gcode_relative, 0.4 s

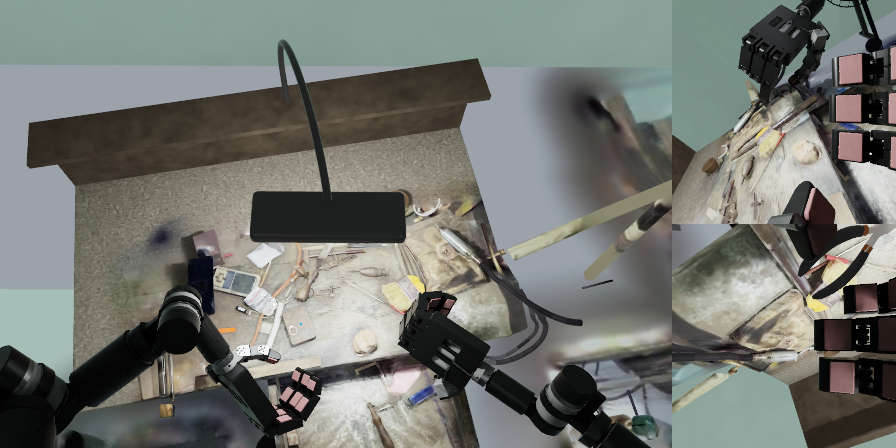R 419 -189 127, 16 54 -82, 94 17 29, 31, tips -26 91 161, -20 143 169, -40 140 125, -37 160 100. L 320 136 166, 31 -6 -95, 45 89 9, 48, tips -23 -99 156, -27 -145 160, -34 -168 137, -34 -185 109. Camera 42 24 1452, 43 1 -90, 1 -100 -1

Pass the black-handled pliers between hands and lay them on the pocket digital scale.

T1 G91 G1 X-0.3 Y22.3 Z4.9 A-1.5 B-2.1 C6.8 S30.0
T2 G91 G1 X-1.5 Y-15.7 Z-5.2 A0.0 B0.0 C0.0 S47.2
